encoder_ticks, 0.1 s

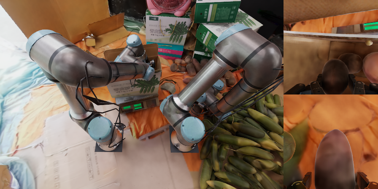R joints 33 -54 145 -169 -93 -15, 257 -396 31, -15 14 -98, 66 75 1, 87. L joints 53 -81 125 -146 -101 -49, 447 -13 266, 5 -27 -96, -17 95 -27, 54. Camera -198 5 1128, 47 3 -88, 1 -100 -2
2426,1432,3700,121,991,1881,87,2647,1129,3473,383,900,1494,54

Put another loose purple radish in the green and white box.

2426,1432,3700,121,991,1881,88,2647,1134,3477,375,900,1494,14
